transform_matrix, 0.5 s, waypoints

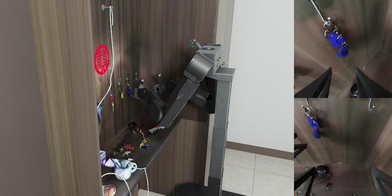R 440 -224 255, 92 1 -38, 1 -100 -1, 99. L 526 -99 249, 80 -47 -37, -59 -74 -33, 43. Camera -297 1664 935, 36 -87 -34, -93 -38 0
right matrix: 0.385 0.010 0.923 0.440 -0.009 -1.000 0.014 -0.224 0.923 -0.013 -0.385 0.255; gripper: 0.099
left matrix: 0.117 -0.586 0.802 0.526 -0.477 -0.741 -0.472 -0.099 0.871 -0.327 -0.366 0.249; gripper: 0.043

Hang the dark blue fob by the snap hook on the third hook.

right gripper: 0.100
left matrix: 0.123 -0.585 0.802 0.488 -0.474 -0.745 -0.470 -0.080 0.872 -0.322 -0.368 0.240
